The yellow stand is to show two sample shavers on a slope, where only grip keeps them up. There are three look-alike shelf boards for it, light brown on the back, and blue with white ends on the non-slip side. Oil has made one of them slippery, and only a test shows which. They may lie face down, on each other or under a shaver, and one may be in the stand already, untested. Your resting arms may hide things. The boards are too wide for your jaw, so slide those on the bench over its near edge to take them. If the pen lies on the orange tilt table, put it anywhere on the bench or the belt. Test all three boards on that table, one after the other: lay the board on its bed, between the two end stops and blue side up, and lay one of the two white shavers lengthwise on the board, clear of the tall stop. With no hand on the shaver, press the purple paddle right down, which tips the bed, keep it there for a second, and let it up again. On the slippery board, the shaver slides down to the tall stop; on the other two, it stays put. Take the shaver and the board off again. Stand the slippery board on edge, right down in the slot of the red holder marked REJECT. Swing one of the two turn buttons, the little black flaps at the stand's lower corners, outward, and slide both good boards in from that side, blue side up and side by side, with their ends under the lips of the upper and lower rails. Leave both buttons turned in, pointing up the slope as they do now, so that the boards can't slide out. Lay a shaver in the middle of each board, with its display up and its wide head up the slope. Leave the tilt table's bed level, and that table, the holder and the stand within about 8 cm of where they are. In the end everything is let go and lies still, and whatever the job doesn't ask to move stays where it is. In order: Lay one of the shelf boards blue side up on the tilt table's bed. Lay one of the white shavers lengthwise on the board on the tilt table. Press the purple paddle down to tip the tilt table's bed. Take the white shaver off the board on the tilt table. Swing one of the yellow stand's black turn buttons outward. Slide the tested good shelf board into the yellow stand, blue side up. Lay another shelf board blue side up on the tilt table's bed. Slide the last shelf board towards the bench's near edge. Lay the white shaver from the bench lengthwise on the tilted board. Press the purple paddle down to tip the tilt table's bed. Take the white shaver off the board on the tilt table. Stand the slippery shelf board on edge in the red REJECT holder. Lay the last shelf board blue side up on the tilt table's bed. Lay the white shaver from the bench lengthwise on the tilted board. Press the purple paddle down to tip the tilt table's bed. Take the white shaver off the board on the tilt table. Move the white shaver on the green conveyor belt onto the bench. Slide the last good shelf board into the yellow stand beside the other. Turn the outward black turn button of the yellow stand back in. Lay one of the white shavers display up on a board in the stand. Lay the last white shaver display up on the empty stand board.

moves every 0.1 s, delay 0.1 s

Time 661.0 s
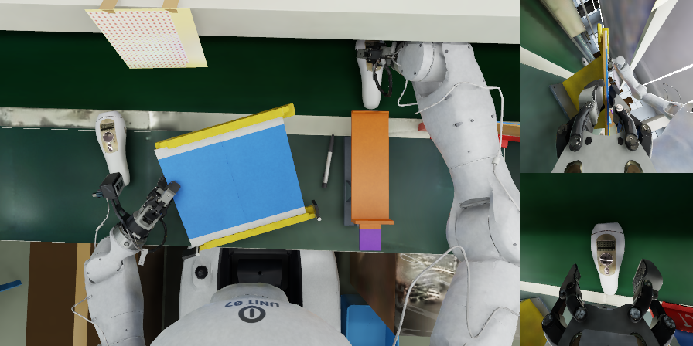C588 R570726330487591538599514501100e594651230 L455703251566478572512409461006e439679143

L505500502
L505500502
L506500502
L506500501
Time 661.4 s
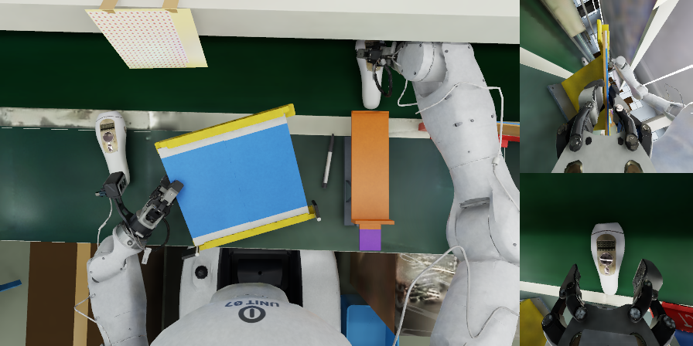C588 R570726330487591538599514501100e594651230 L457703251566478572512409461006e440679144

L500500500
L500500500
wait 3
L503500501
L506499502
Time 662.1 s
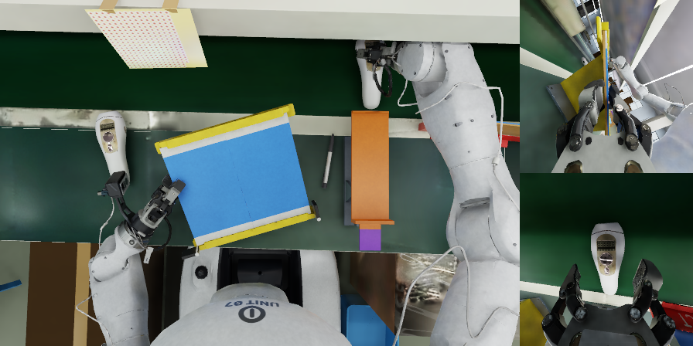C588 R570726330487591538599514501100e594651230 L458703252566478572512409461006e441679144

L505499501
L503499500
L501500500
hold
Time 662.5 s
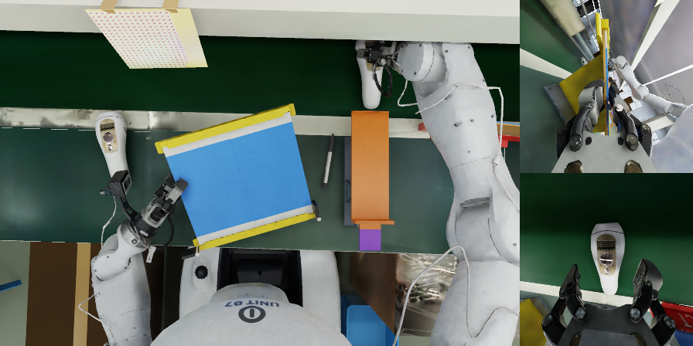C588 R570726330487591538599514501100e594651230 L459703252566478572512409461006e442679144

hold
L500500500500500500516
L500500500500500500516
L500500500500500500513
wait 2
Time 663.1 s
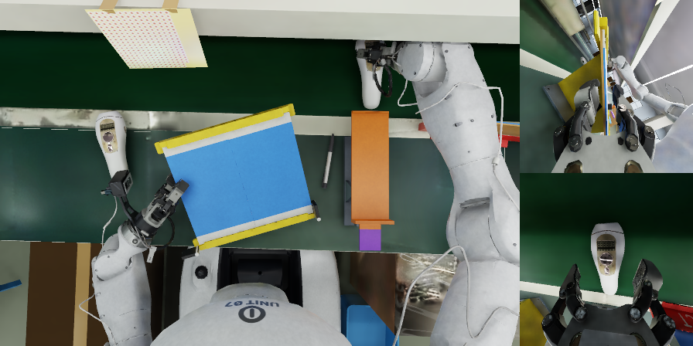C588 R570726330487591538599514501100e594651230 L459703252566478572512409461021e441679144

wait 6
L486500496
L472500491
L468504488498500501500
L472506487496500501500
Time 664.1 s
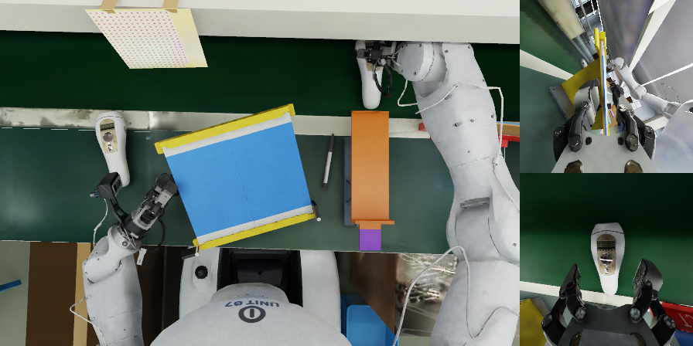C588 R570726330487591538599514501100e594651230 L452702250565477572512409460021e437678143

L475508479491502500500
L477511471486503499500
L482513462481504499540
L487514457478505498540
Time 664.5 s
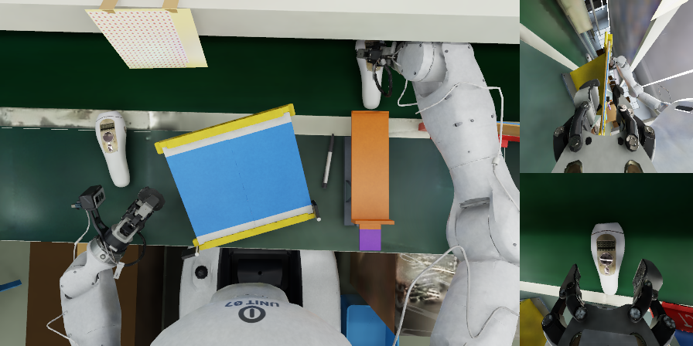C588 R570726330487591538599514501100e594651230 L442705241567487573510404474027e428673136

L496515450474506498540e477462462
L502517446472506498536e478456462
L514517442471506498525
L522517443471505499512
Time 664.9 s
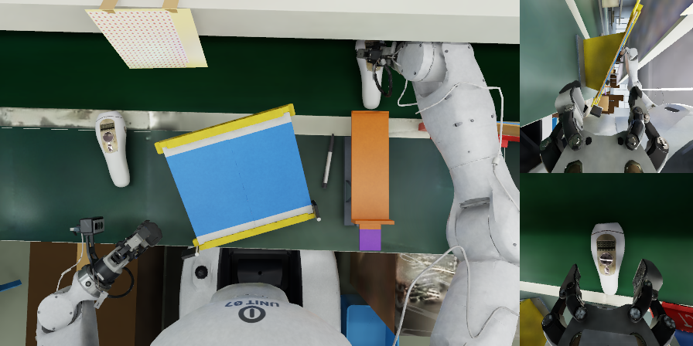C588 R570726330487591538599514501100e594651230 L441710222572511568506401510082e422660122

L532515445471505499500
L539514446472504498500
L540510456478503498500
L538507466483503499500
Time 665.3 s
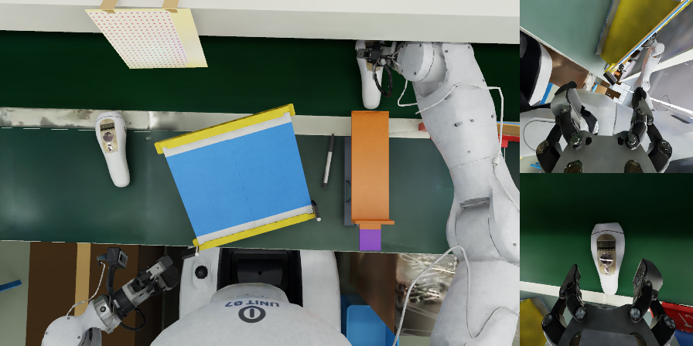C588 R570726330487591538599514501100e594651230 L453717201577535554507412547089e423645112

L530504477488502499500
L523503483491501499500
L512502491495500499500
L505500497
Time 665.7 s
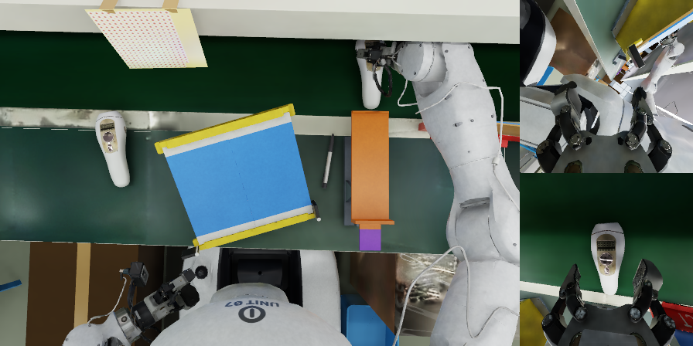C588 R570726330487591538599514501100e594651230 L464718192578543546508421561089e426639109

hold
hold
L499512504
L498523509
L498524511
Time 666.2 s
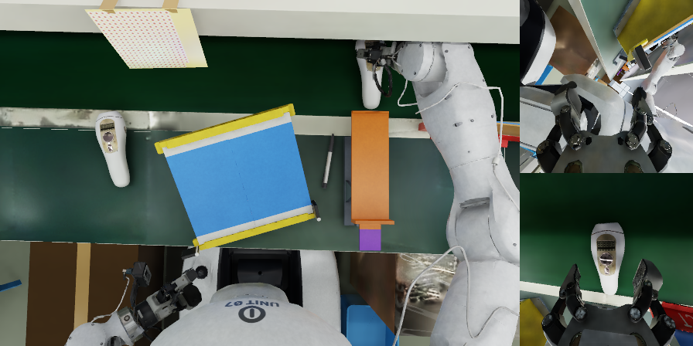C588 R570726330487591538599514501100e594651230 L464721193578543546507421561089e427641110

L498519510
L498510508
L498504507
L498500507
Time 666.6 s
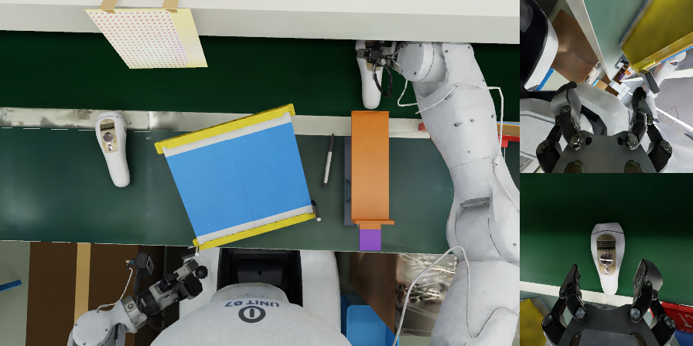C588 R570726330487591538599514501100e594651230 L463727197578542546507421561089e425647113

L497499507
L495497506
L493497505
L493497504
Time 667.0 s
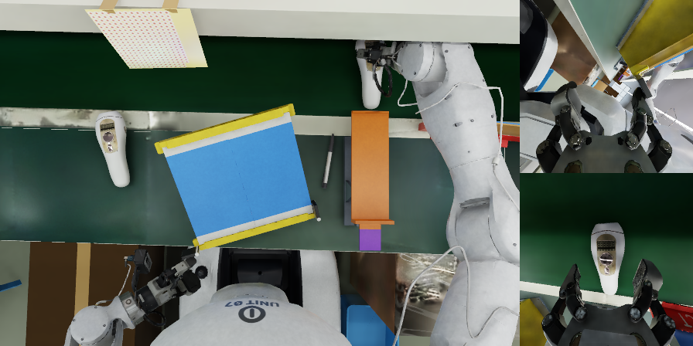C588 R570726330487591538599514501100e594651230 L462727199578543546507422562089e424649114

L493498504
L494497506
L495497507
L496496508
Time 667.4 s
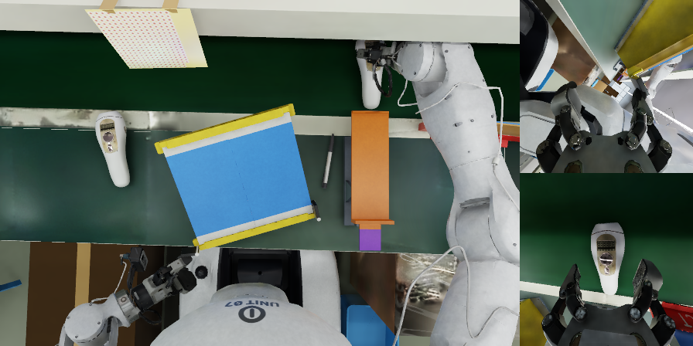C588 R570726330487591538599514501100e594651230 L460726200578543545507422562089e423649115

L497496508
L499496509
L500496509
L501496509
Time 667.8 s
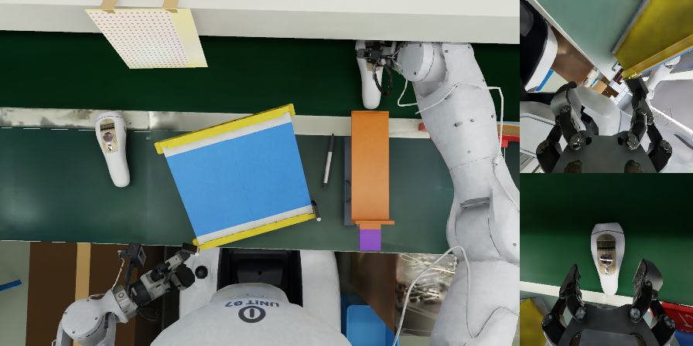C588 R570726330487591538599514501100e594651230 L459725203578543545507422562089e422650115

L502496509
L504496508
L505497507
L506497507
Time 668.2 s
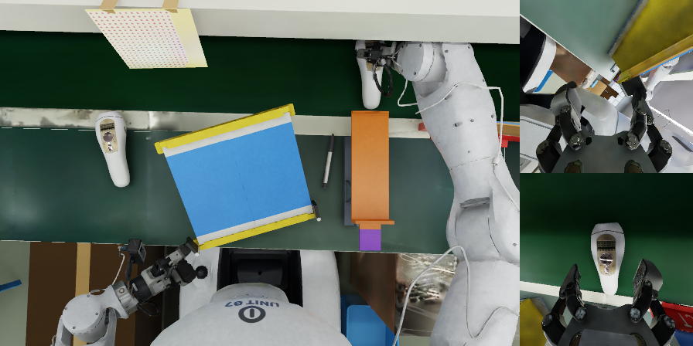C588 R570726330487591538599514501100e594651230 L460724206578543545507422562089e422651116

L506497507
L505498504
L503499502
L502499501
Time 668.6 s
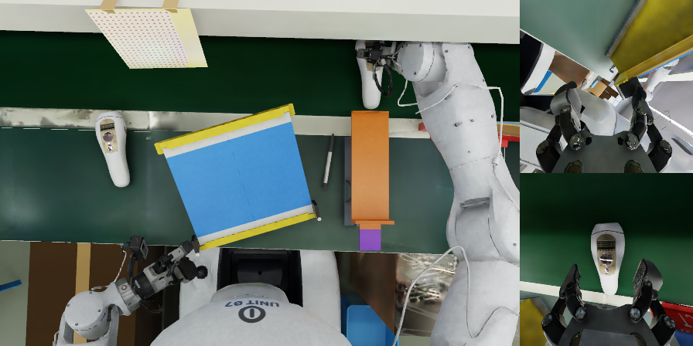C588 R570726330487591538599514501100e594651230 L461723207578543546507422562089e422652116

L502499501
L502499501
L502499501
L502499501
L502499501
R499511502 L499497499
R497522504 L495494497
R496530504500499500500 L497484493501501500500
R496532504 L500477490
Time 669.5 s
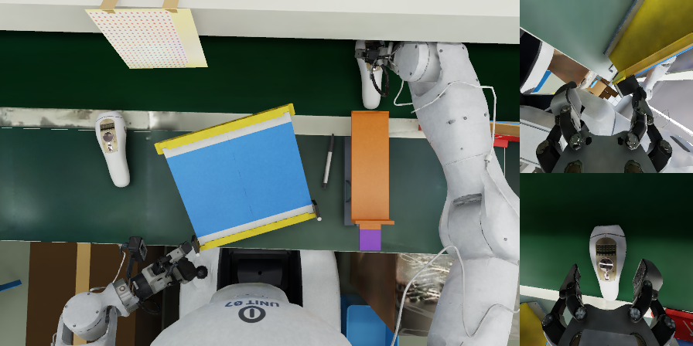C588 R570731332486591539599514502100e590652232 L460721207578542546507421561089e422651116

R498528503499499500500 L500478494500502502500
R498523502 L497484499499502503500
R500511502 L489488512499505507500
R500503501 L482491522498508510500
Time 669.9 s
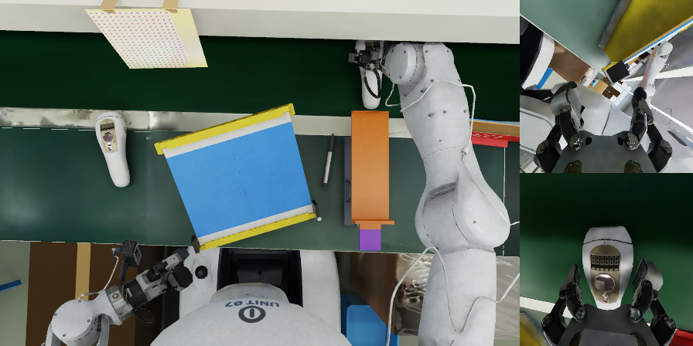C588 R568741333485591538599514503100e582654235 L459714206578546543511422562089e420647115

R501499501500500500460 L471492541498514516510
R500500501500499500460 L463493552497517521510
R500500500500499500460 L457493562498519523506
R500500500500500500460 L457495562498520523500
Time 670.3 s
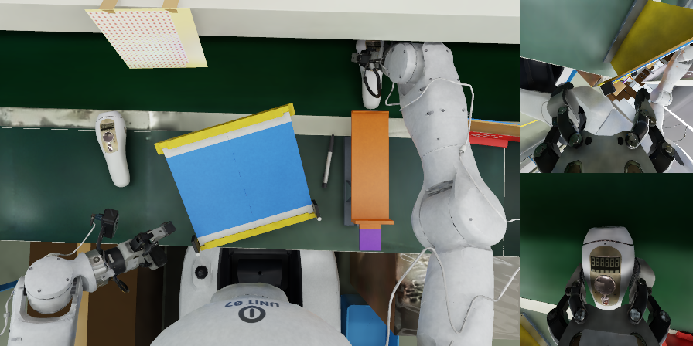C588 R569741333485591538599514504080e580654236 L447712221571566525540433562098e401654130

R500500500500500500460 L456500563497519523500
R501500500500500500460 L456502562497519523500
L455505561496519524500
L454506562496518524500e481472595
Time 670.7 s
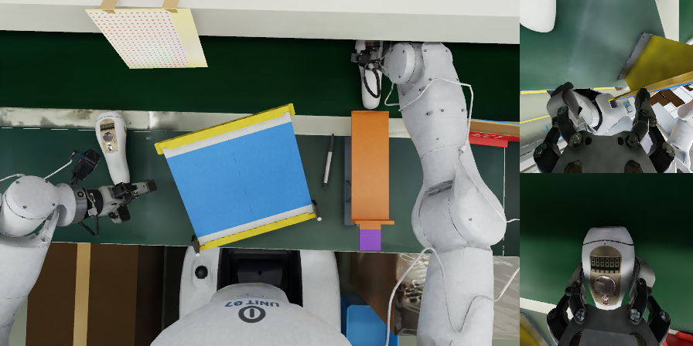C588 R568741333485591538599514504080e580654236 L431714244551586503575455549099e378654167

L455509562496517523500e499481588
L452511564496518524500e511483586
L458510559496516522500e517481577
L463509552496514519500e520479567
